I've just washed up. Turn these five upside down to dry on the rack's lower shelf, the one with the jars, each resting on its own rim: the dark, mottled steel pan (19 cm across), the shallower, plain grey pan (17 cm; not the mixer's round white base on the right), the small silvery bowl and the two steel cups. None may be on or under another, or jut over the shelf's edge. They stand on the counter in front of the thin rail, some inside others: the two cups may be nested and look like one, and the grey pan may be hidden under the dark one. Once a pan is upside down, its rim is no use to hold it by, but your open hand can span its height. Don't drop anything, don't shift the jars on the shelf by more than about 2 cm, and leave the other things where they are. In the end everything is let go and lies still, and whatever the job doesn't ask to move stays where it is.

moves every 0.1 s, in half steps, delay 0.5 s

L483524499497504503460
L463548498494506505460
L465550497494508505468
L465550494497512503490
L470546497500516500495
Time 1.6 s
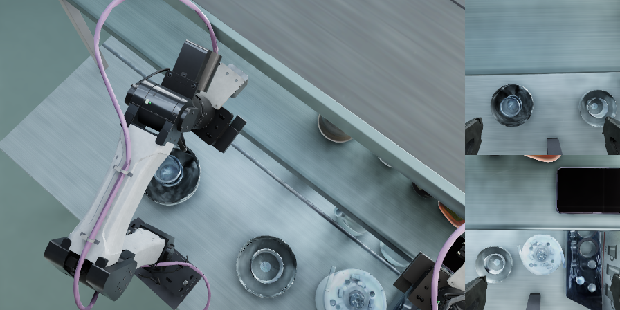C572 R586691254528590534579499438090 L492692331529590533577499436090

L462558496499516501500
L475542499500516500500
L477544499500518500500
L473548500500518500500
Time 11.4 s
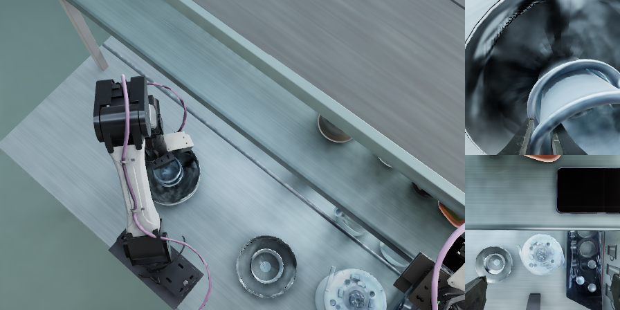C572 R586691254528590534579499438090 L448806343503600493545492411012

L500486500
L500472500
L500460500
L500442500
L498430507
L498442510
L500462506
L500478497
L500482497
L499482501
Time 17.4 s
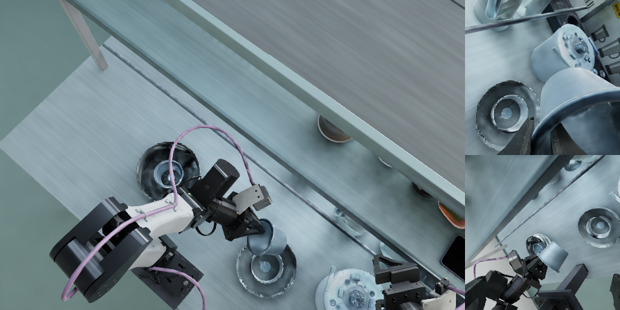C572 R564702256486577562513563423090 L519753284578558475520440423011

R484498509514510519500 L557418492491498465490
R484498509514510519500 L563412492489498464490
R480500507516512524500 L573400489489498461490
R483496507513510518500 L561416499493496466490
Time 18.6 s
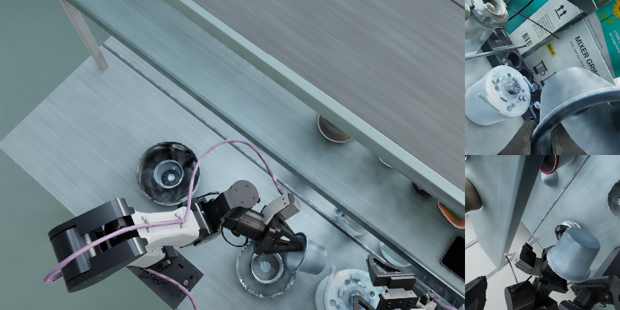C572 R558704257479566572485570430090 L536733274589530466501423436011

R490496504509504510500 L539434511502496472490
R490496504509504510500 L538436509502496472490
R490496504509504510500 L538438509501496475490
R490496504509504510500 L536438508501496475490
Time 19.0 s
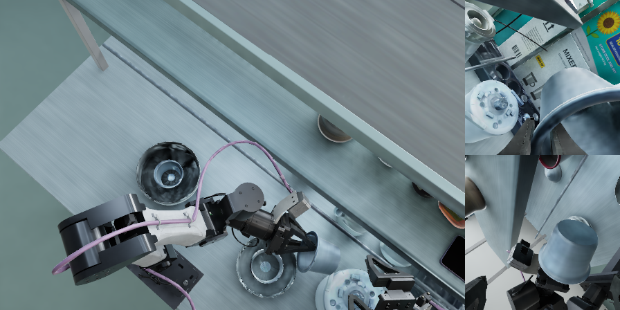C572 R557704258477564574479571433090 L541728274591523466497421439011

R493496504509502508500 L532442509503496476490
R493496504508500506500 L526448511503496476490
R494496505507500505500 L523454511504496478490
R493496504505500503500 L521456511505496479490
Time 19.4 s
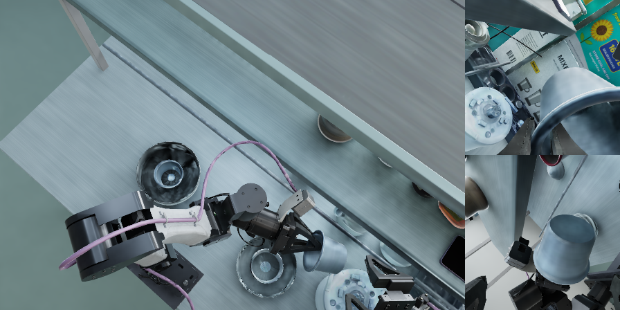C572 R556704258477562575475571434090 L544726274592519466495419441011

R494496502 L521456511505496479490
R496496501 L519456510504496480490
L518458508505496482490
L514464506505498485490
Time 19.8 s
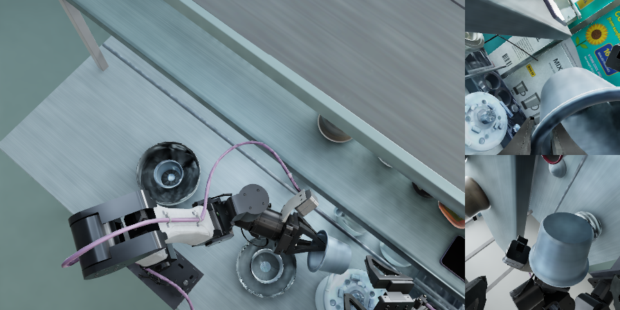C572 R556704258476560576473571435090 L546724274593516466493419442011

L508472503505498488490
L503484503503500492490
L500492500
hold
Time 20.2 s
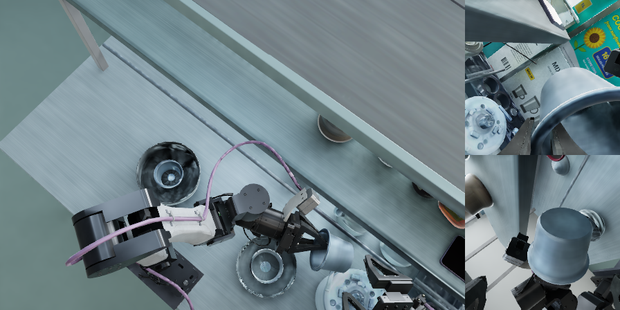C572 R555704258476558578472572437090 L547722274593514467492419442011

hold
hold
hold
hold
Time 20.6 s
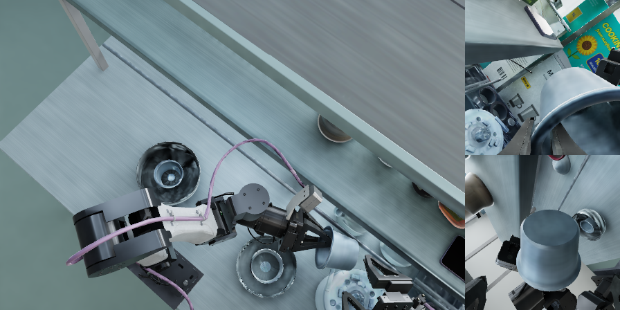C572 R555704258476558578472573437090 L548718275594509468488421440011

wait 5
R495518515
R490534528500498497500
R493532528
R501522531500502494500
R511516533500506492500
R507516532499504493500
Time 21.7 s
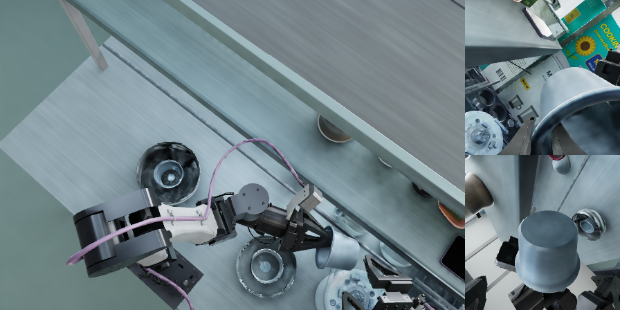C572 R555704258476558578471572437090 L548718275594509468487421440011

R507514529500506494500
R510510526500506494500
R510510523500506494500
R509508522502504493500
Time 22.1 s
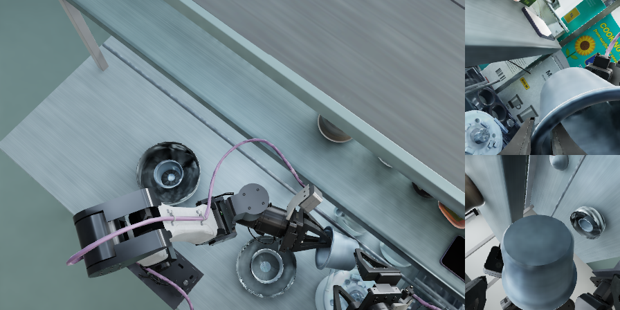C572 R552709262473558577472572437090 L548718275594509468487421440011

R509504516502504493500
R506504516502504493500
R506504516500504492500
R505504517500502492500
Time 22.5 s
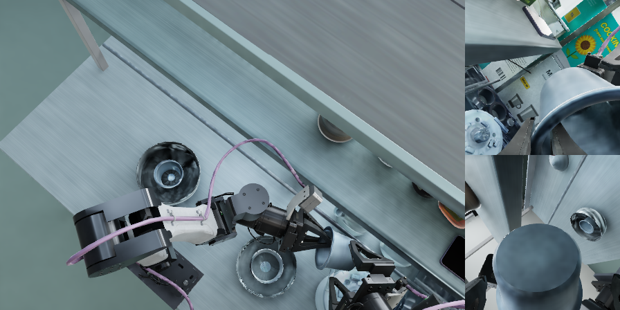C572 R551712266473558577471572436090 L548718275594509468487421440011

R508502512500502494500
R511500509500502494500
R509500508500502494500
R508500506
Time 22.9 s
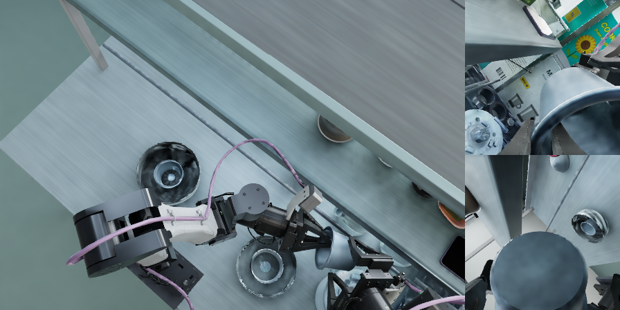C572 R551713268474558577471572437090 L548718275594509468487421440011

R508500506
R507500505
R507500505
R504500504
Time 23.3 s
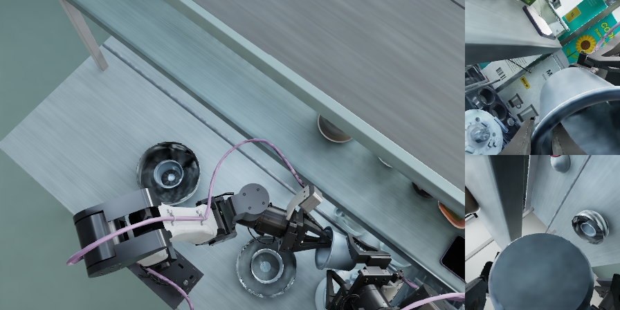C572 R551714269474558577471572437090 L548718275594509468487421440011

hold
hold
hold
hold
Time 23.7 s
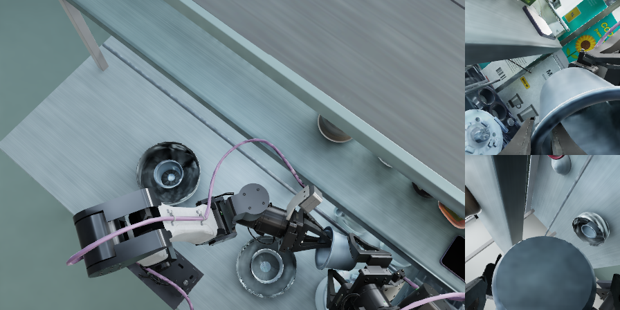C572 R552714269476558578472572437090 L548718275594509468487421440011

hold
R499500499500500500463
R499500499500500500463
R499500499500500500480
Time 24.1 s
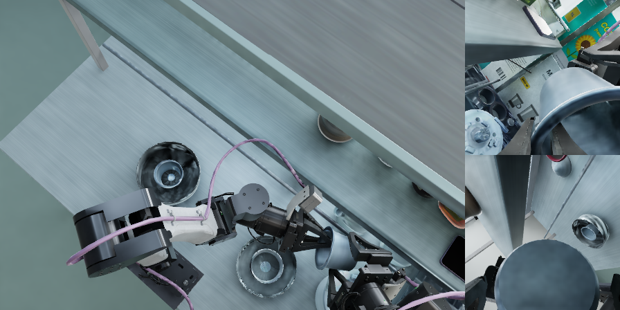C572 R552714269476559578473573437090 L548718275594509468487421440011

R499500499500500500487
R499500499500500500487
R499500499500500500487
hold
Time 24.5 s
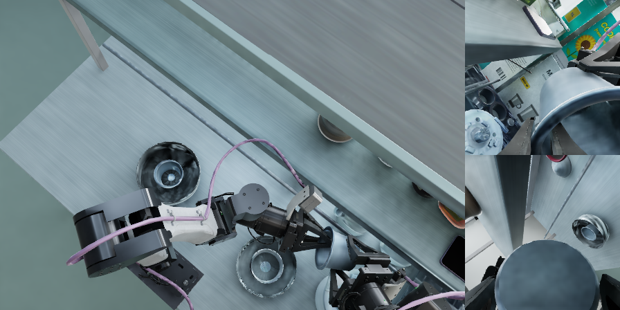C572 R552714270477558578473573437067 L548718275594509468487421440011

hold
hold
hold
L501500501500498500530
L501500501500498500530
L500500503500498500523
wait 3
L474500510
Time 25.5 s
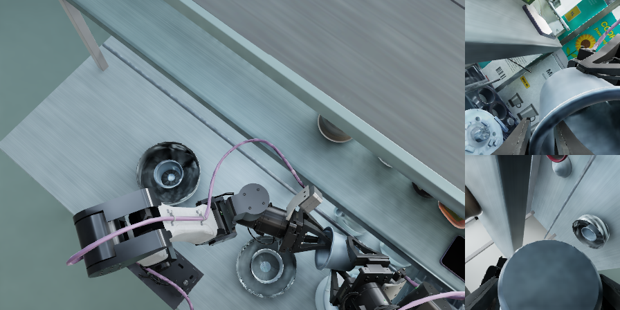C572 R552714269477559578473573437067 L548718275594509468487421440028

L447496518
L431520524504502507500
L431550519507506517500
L449568506506510524500
R505496503500500494490 L452586497507512532500
R511494503502498487490 L452592497509512532500
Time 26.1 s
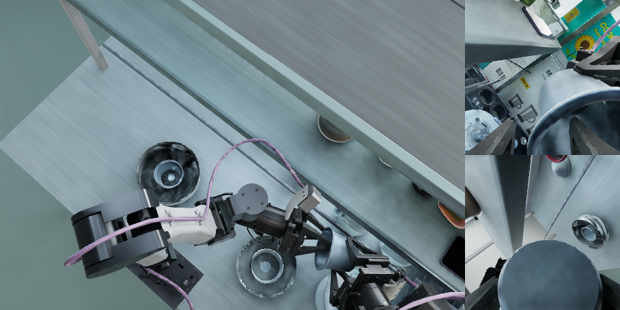C572 R552714269477559578473573437067 L547717276595508469487421440040

R514494506502498485490 L455588500510510529500
R519484510503498476490 L452594500509510532500
R525474513505498466490 L448596501509510532500
R528468513505498463490 L452586500508508527500
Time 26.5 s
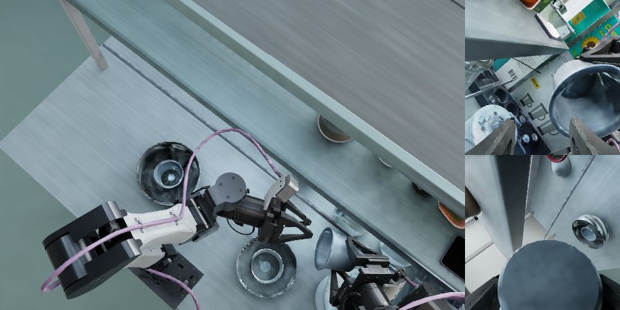C572 R552714269477559578473573437067 L538720281595512473491424435040

R533454516510498457490 L449588500507508529500
R537448518510498451490 L445592501507508532500
R534450518508498455490 L448584501505506530500
R536448519508500452490 L447584504505506530500
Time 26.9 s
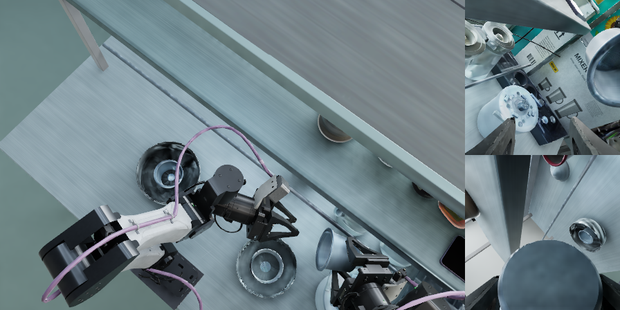C572 R553715269479561577476573436067 L532730284593525474500429430040

R540448521510500451490 L449582508507504532500
R539452519510500454490 L453574510505502530500
R544448520510500451490 L452570518508502530500
R547446523510500448490 L452568527511502530500
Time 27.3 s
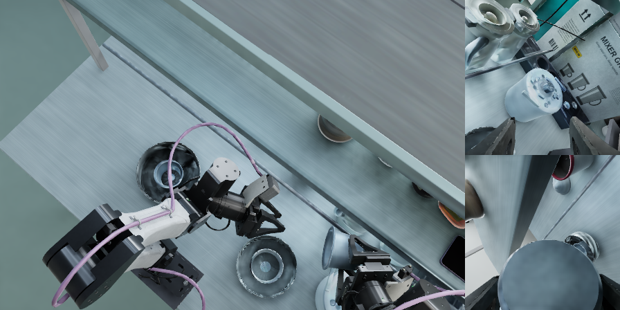C572 R555712270487563577489576436067 L525741288590539478509435424040

R544448522511500452490 L458560524508502527500
R545448524511498450490 L455560524508502530500
R550448526510498448490 L450560528507502532500
R544448525510498451490 L456554526503502530500
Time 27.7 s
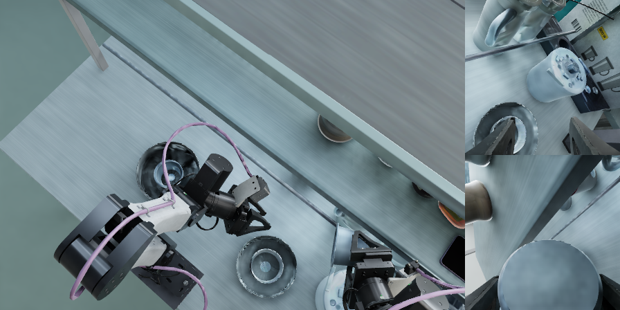C572 R558708271497563577503577437067 L518752291584551481518441421040

R547448528510498451490 L449554527501504531500
R549450528510500448490 L443556526501506534500
R548452527508500452490 L443552524498504531500
R549452528509500450490 L439552522497506532500
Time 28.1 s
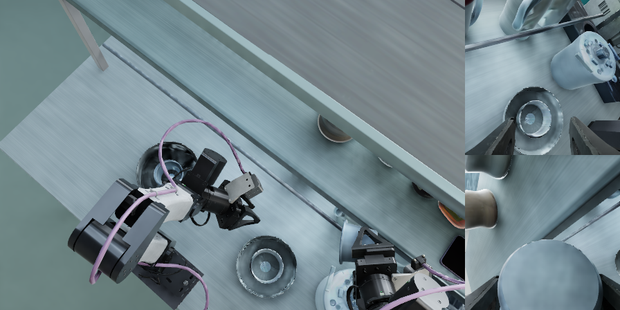C572 R561706273506563577518576437067 L512760297577563487527450418040

R551454530507500448490 L435552520494508532500
R547454528508500452490 L440546516491508529500
R547454528507502451490 L437544516491510529500
R545454527509502450490 L431544513488512529500
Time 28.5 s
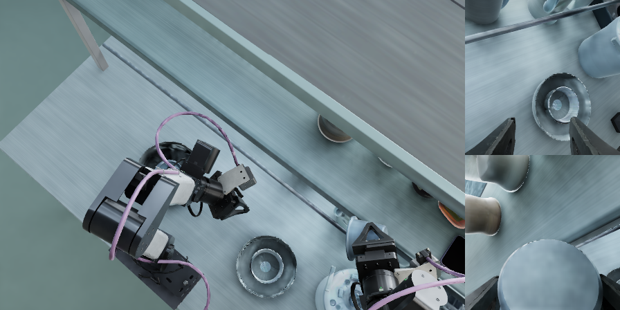C572 R565703275516560578533571438067 L506768305568573492535459416040

R541458525507502454490 L434540508486512526500
R544462525506504452490 L432540507486512526500
R544464525504504451490 L430538506486514526500
R540468524505504455490 L435534499483512523500
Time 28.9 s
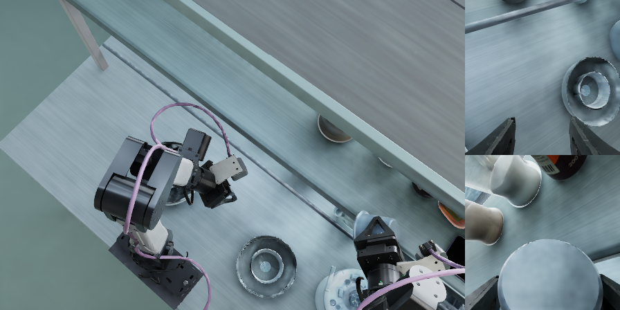C572 R569701277525556579547564439067 L498774313557582495539468414040

R540468524504504453490 L432534502483514523500
R543466524504506451490 L429534502483514523500
R540466524504506453490 L435532496482512522500
R543472524501506453490 L432532496482512522500
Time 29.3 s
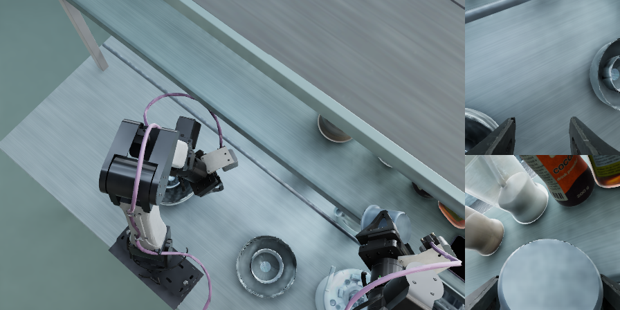C572 R573698280534551579559554440067 L489779321546589496541475412040

R543474524500506452490 L431534495482512522500
R540476524500506455490 L437532492480512520500
R541484522497506454490 L435532493480510520500
R545490524494506454490 L435534496482512522500
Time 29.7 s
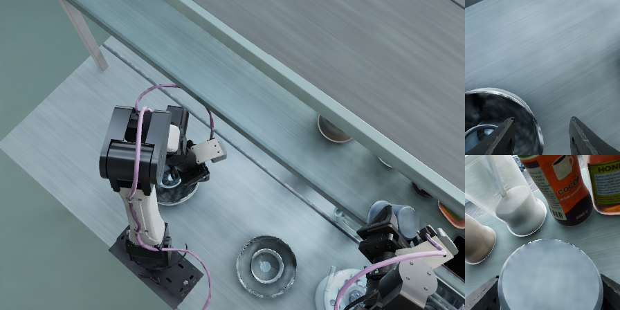C572 R576697282543545579569540440067 L477784330534594497540483410040

R541490522495504459490 L440532492482510519500
R537498521496504463490 L443532490482508519500
R532500517498504467490 L448530484482506516500
R530502516500504470490 L454528485481506514500
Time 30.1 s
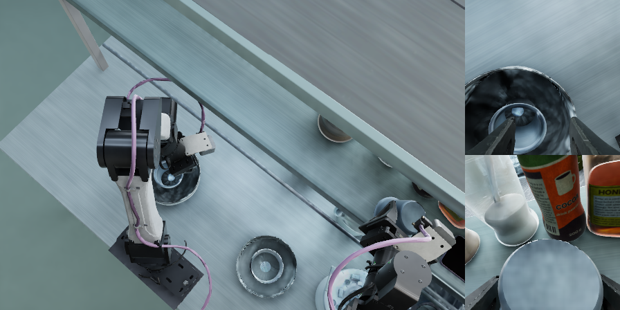C572 R580699284549541577575526439067 L468788336525597497538488408040

R526498514501504475490 L460526482482504513500
R522486513505504479490 L475522474483504507500
R519480510509504484490 L483522469481502506500
R516482509509504486490 L486524469481502503500
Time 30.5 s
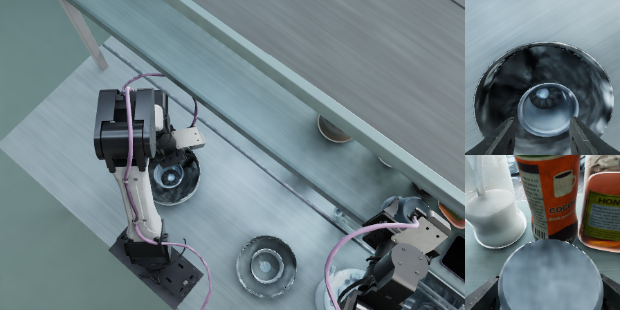C572 R584703286554539574578510438067 L459791342514599499536493407040

R515490508509506489490 L486524475484500503500
R515492508508506491490 L486524478484500503500
R514492506509506492490 L487522477486500502500
R512492508509504492490 L489524478486500502500
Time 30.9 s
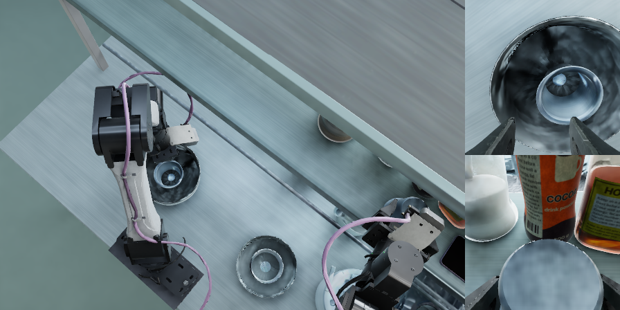C572 R585707287557538573579501438067 L453793345507600499535497406040

R511496506507504493490 L489524475486500502500
R511496506506504495490 L492522473484500501500
R510496505504504496490 L497518470483500499500
R510494505504504496490 L500514467482498498500
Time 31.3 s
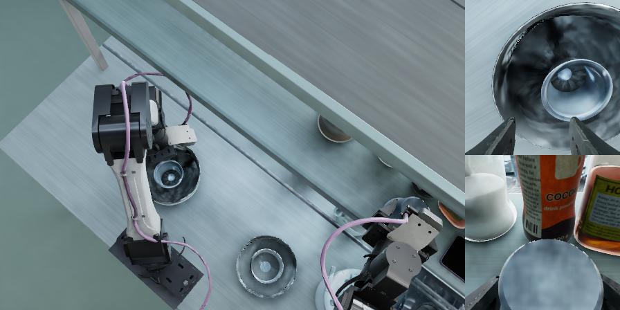C572 R586709288558536573579500438067 L451795346504600499535498406040

R510494505504504496490 L502514466483498496500
R510496505504504496490 L502516463482498498500
R510494505504504496490 L504516462482498498500
R508494503503504497490 L503512465483498496500
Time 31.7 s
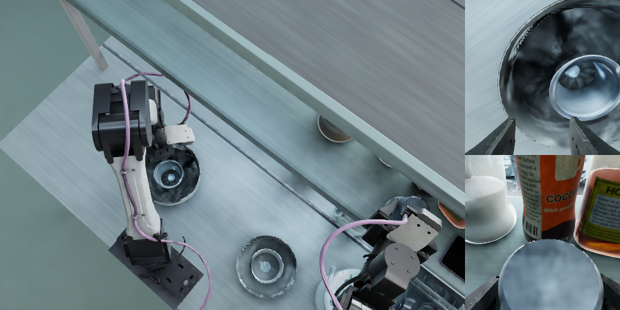C572 R586709288558534574579500438067 L449796348501600500534499406040

R506494500 L503506470486498496500
R503494500 L502500482492500497500
R503494500 L502500490
R501494501 L504500496
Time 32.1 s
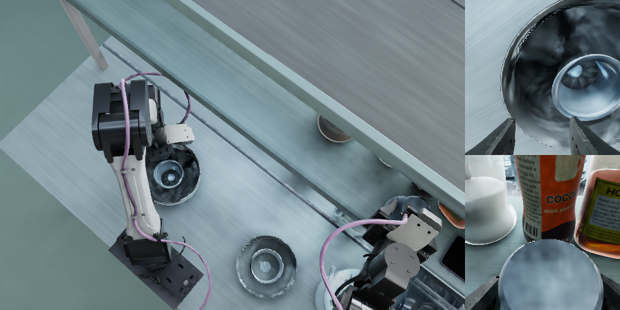C572 R587709288558533574578500438067 L449797348501600499534499406040

R501494501 L504500499
R500494503
R500496503
R500496503
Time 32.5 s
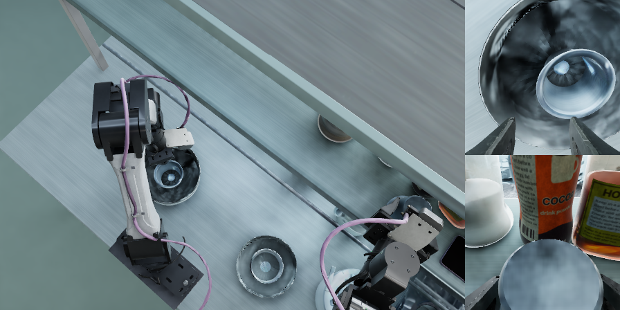C572 R587709288560533573578499437067 L448798344502600493535493407040

R500496500
hold
hold
hold
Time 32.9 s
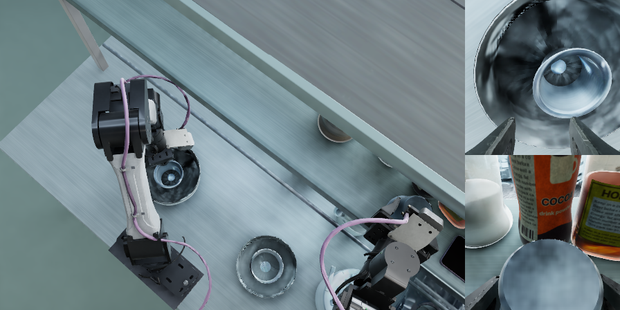C572 R587709288560533573577499437067 L449798343502600492535492407040

hold
hold
R500496500501500499523
R500496500501500499523
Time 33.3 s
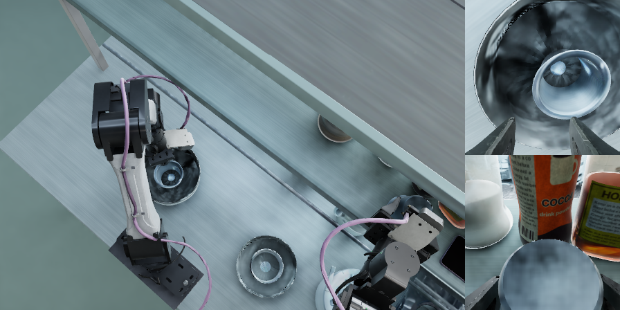C572 R588709288560532573577499437067 L449798343503600492534492406040

R500498500500500500517
hold
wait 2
R481490479 L500514503
R466476458 L501526504
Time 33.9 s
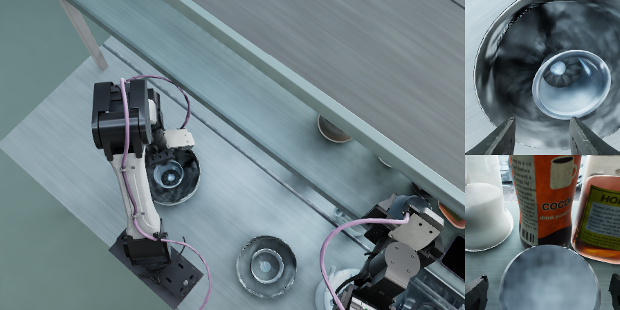C572 R588708289560531573577500437088 L449798343503600492534492406040

R466474458 L500524506
R465478451 L500526508
R467498451490502506500 L498524513
R466500453488502508500 L499526514
R474496459490504506500 L499522511
R486504475490504506500 L499524511
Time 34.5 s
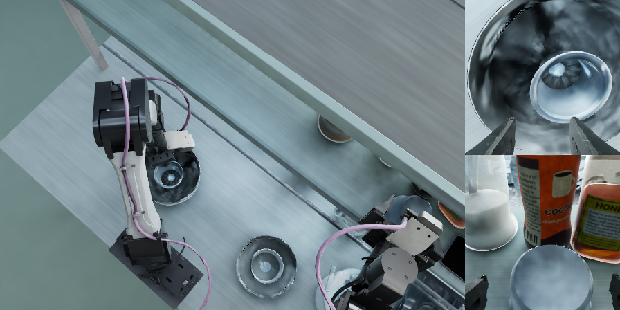C572 R585703286560528575578500437088 L449801343503600491534491407040

R496512487490504506500 L498526513
R500516494491504505500 L499526511
R502512496496502504500 L500524508
R500506497 L498520510
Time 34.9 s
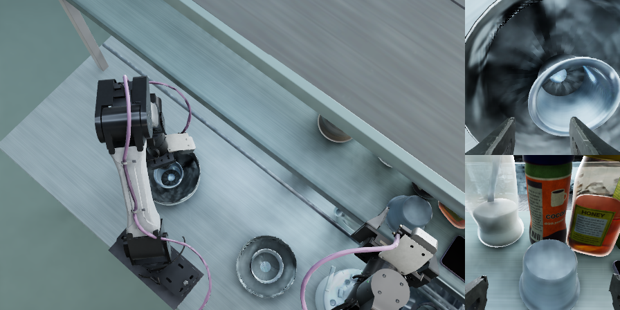C572 R579697279560527576578500438088 L449805342503600491534490407040

R501506499 L499518511
R501504499 L498514510
L500514508
L498516507
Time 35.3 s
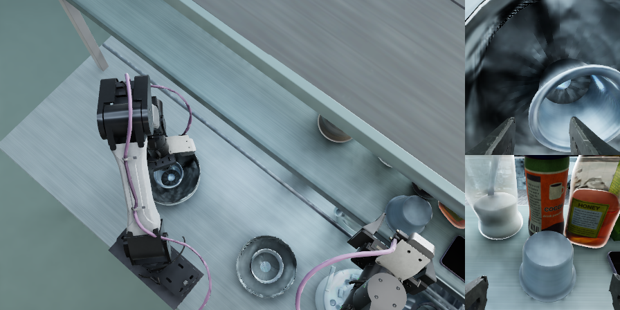C572 R578697277560530574578499437088 L449809343503600491534490407040

L500512508
L500508506
L500502506
L500500506
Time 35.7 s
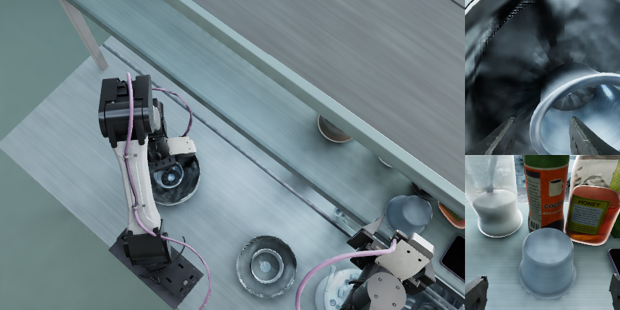C572 R577698277560531574578499437088 L449812343503600491534491407040

L500500506
L500500506
hold
hold
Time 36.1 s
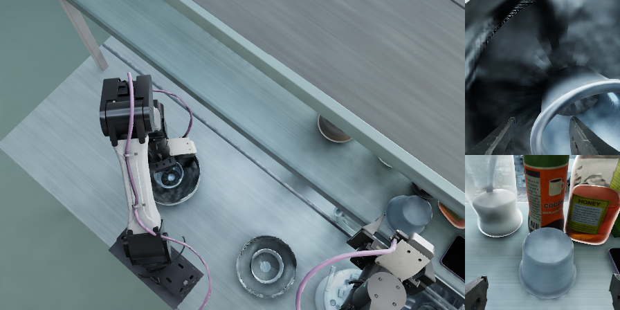C572 R577698277560531574578500437088 L449814343503600492534491406040

hold
hold
hold
L499500499499498501460
L499500499499498501460
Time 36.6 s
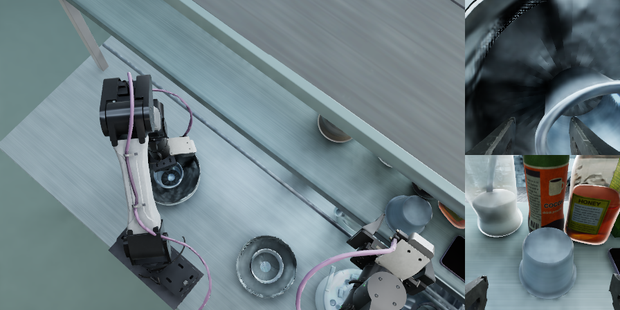C572 R577698277560532574578500437088 L449814344503600493534492406040

L500500497499498501482
L499500501501498501489
L499500501501498501489
L499500501501498501489
R499502496501500510500 L499476501
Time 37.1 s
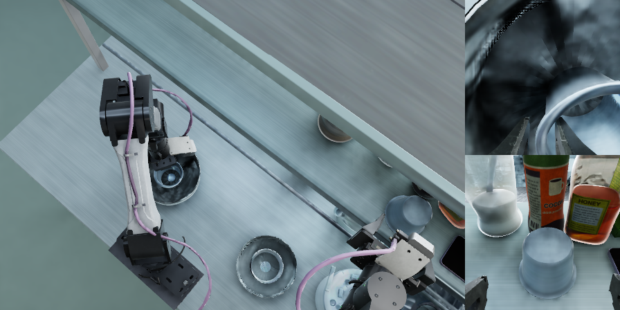C572 R577698277560532574578500437088 L449814344503600492534492406015

R496506490502500523500 L499450501
R492510488503500530500 L497420500
R487516488502500536500 L498394504
R481524488501498537500 L497386505
